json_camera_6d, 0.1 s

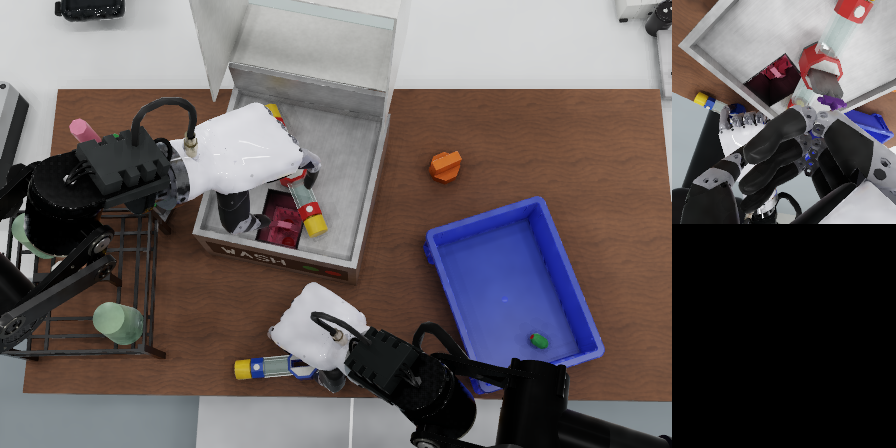R -37 166 915, -31 60 73, -74 -64 21, 36, tips -56 111 186, -63 170 204, -63 120 151, -83 124 141, -103 129 132. L -52 -23 802, 37 54 76, 75 -65 10, 50, tips 35 105 188, 38 189 198, 43 127 147, 64 131 139, 85 135 132. Camera 976, -3 -26 -96
{"right": {"position": [-0.037, 0.166, 0.915], "rotation": [-0.595, 0.476, -0.648, -0.739, -0.640, 0.210], "gripper": 0.036, "thumb": [-0.056, 0.111, 0.186], "index": [-0.063, 0.170, 0.204], "middle": [-0.063, 0.120, 0.151], "ring": [-0.083, 0.124, 0.141], "little": [-0.103, 0.129, 0.132]}, "left": {"position": [-0.052, -0.023, 0.802], "rotation": [-0.546, -0.534, 0.646, 0.753, -0.651, 0.098], "gripper": 0.050, "thumb": [0.035, 0.105, 0.188], "index": [0.038, 0.189, 0.198], "middle": [0.043, 0.127, 0.147], "ring": [0.064, 0.131, 0.139], "little": [0.085, 0.135, 0.132]}}

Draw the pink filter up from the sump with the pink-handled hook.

{"right": {"position": [-0.049, 0.161, 0.915], "rotation": [-0.548, 0.511, -0.663, -0.779, -0.600, 0.181], "gripper": 0.000, "thumb": [-0.056, 0.110, 0.186], "index": [-0.063, 0.170, 0.204], "middle": [-0.063, 0.120, 0.151], "ring": [-0.083, 0.124, 0.141], "little": [-0.103, 0.129, 0.132]}, "left": {"position": [-0.051, -0.056, 0.801], "rotation": [-0.493, -0.611, 0.619, 0.813, -0.577, 0.079], "gripper": 0.058, "thumb": [0.035, 0.105, 0.188], "index": [0.038, 0.189, 0.198], "middle": [0.043, 0.127, 0.147], "ring": [0.064, 0.131, 0.139], "little": [0.085, 0.135, 0.132]}}
